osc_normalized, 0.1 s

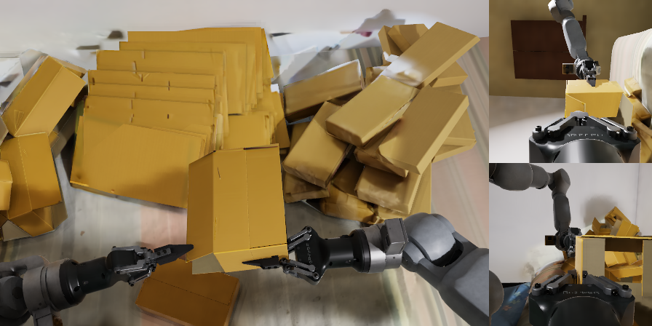R 308 50 259, -31 95 -2, 95 31 -1, 3. L 296 145 291, 49 -87 5, 0 -5 -100, 0. Camera 101 6 995, 46 11 -88, 23 -97 0

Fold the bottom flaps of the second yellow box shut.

[0.000, 0.000, 0.000, 0.000, 0.000, 0.000, 1.00, 0.009, -0.013, -0.001, -0.008, 0.000, 0.002, 1.00]
